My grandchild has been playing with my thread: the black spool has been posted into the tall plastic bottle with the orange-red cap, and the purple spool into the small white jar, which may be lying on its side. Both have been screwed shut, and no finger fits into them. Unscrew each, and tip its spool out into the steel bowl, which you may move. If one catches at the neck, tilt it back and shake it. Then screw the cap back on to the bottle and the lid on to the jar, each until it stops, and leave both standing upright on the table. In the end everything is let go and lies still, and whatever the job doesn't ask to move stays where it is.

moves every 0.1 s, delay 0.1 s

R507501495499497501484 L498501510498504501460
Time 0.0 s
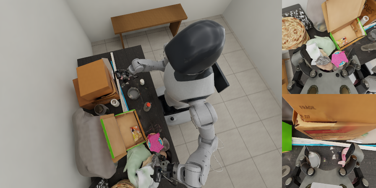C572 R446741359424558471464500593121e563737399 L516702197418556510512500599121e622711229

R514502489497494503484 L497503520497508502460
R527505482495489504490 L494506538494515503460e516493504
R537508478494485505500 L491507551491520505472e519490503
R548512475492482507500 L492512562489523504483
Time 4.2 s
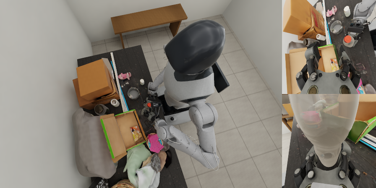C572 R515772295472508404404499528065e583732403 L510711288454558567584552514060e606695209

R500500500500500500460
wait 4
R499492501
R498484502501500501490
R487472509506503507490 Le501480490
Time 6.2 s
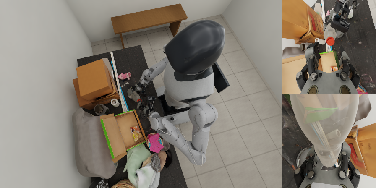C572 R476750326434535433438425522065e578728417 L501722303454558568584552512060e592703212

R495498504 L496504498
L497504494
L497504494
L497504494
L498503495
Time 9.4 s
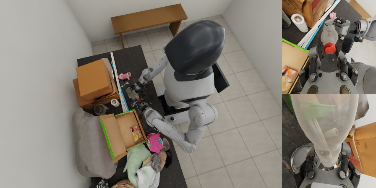C572 R474750327433535434439424522065e577728418 L494732309454557567555459573039e588719228

L499499499512485484490e507513520
L500497498506492492490
L501496497
L501496498
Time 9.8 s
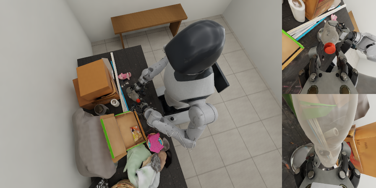C572 R474750327433535434439424522065e577728418 L494732308453558567539445574039e590722232

L500497499
L500498499
L500498499
L500498499
L500498500
hold
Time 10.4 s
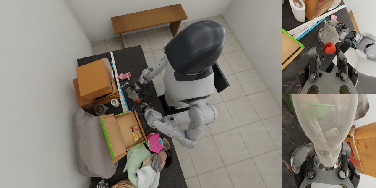C572 R474750327433535434439424522065e577728418 L494732308453557567539445574039e591722232

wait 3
L503496496
L506492491
R496504509504500503490 L507490489
R490507518507500505490 L508492490
R481511534513500509490 L507496493
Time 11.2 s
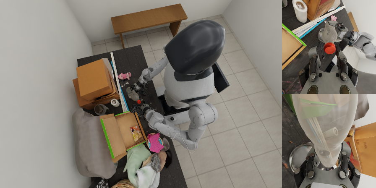C572 R473751330433536435441421518065e576727421 L496728304452557567539445574039e593721230

R475512545518500513490 L505499496
R473510549521500516490 L503501499
R475507548522500518490 L502501501
R479502541522500520490 L502501501
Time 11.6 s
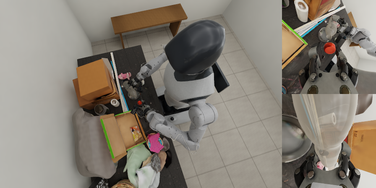C572 R463755347424536445461408494065e572722429 L497727303452557567539446574039e594720229

R482499535521500520490 L502501501
R488495526520500520490 L502501501
R492492521520499521490
R497489511518497521490e481481522
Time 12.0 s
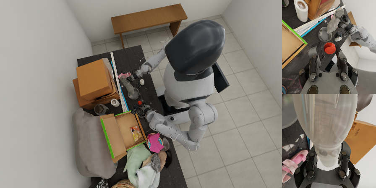C572 R458752358414525455491407466065e568717437 L497727303452557567539445574039e594720229

R499487507518497521490e476480522
R504484498519494522490
R506481493518494522490
R510481486518493522490
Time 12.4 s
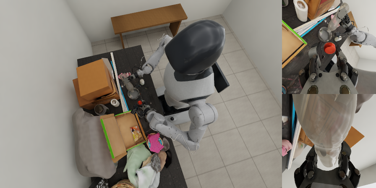C572 R460747359411509456520420444065e555708444 L497727303453557567539445574039e594720229

R512479482519491523490e413453508
R514477480521490524490e416455494
R516475479523489527490e417455484
R516475481524489528490e421456477
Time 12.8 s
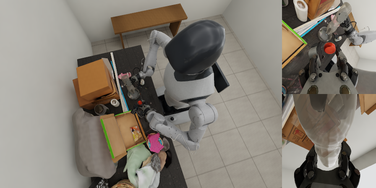C572 R465743351415500448540436434065e532698445 L497727303453557567539445574039e594720229

R516476482525489528490e428457474
R514479486522490525490e441463475
R511482488519491521490e455469478
R505488493511494514490e474480486
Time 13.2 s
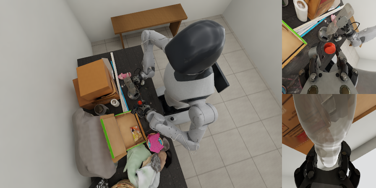C572 R471739346421493439560466427065e516690440 L497727303453557567539445574039e594720229

R499493496502497505490
R498497498
R499498499
hold
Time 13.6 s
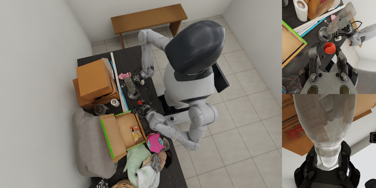C572 R471737345423491437563470428065e511686437 L497727303453557567539445574039e594720229

hold
R497500503497502497490
R494501507494503494490
R489504514490506489490
R485507520487508486490
R483510522484508483490
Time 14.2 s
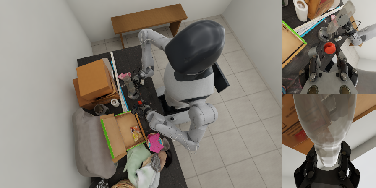C572 R467739349418495443552451430065e513686439 L497727303453557567539445574039e594720229

R482514524483509481490
R484517522484509480490
R486519519484508480490
R489517513483506480490
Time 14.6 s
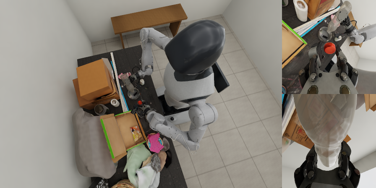C572 R460746358412508453524423441065e515685441 L497727303453557567539445574039e594720229

R491517510483506479490
R495514503483505479490
R498511497483504480490
R502509490482502480490
